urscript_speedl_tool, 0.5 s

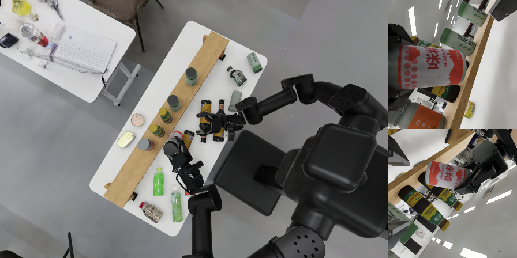R 13 934 157, -99 -10 -7, 1 -65 76, 87. L -102 878 66, -52 17 84, -71 45 -54, 62. Camera 1124, 0 99 14, 100 0 0

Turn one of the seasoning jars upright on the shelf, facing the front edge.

speedl(in_tool([0.000, 0.000, 0.001, 0.00, 0.00, 0.00]), a=5) # right
rq_move(48) # right
speedl(in_tool([-0.059, 0.124, -0.046, 0.05, 0.23, 0.31]), a=5) # left
rq_move(156) # left
